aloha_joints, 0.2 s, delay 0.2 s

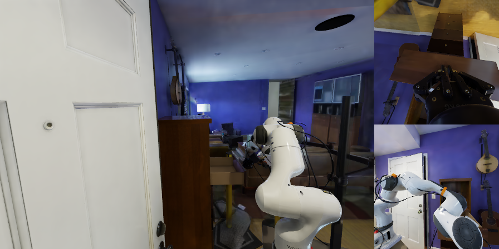R joints -81 39 -3 -88 53 111 -134, 661 240 -448, -13 71 -70, -93 -33 -17, 14. Camera -611 124 108, 89 43 -14, 43 -90 -4
[-1.415, 0.677, -0.060, -1.528, 0.928, 1.937, -2.340, 0.16]

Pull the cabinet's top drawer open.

[-1.423, 0.697, -0.082, -1.482, 0.870, 1.912, -2.352, 0.00]
